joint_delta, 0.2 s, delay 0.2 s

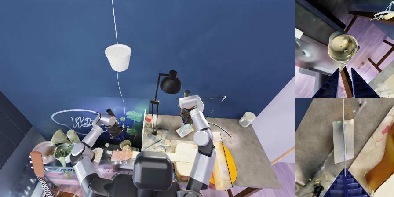R joints 65 -171 -80 -40 -112 89 -20, 529 -280 185, 13 -15 -98, -81 -58 -2, 2. L joints -63 54 -38 -70 85 90 30, 458 218 21, 2 -27 -96, 58 -78 23, 24. Camera -128 0 1157, 68 2 -73, 5 -100 3

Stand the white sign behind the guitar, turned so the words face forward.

R491492517502494518670498 L500500500500500500500499
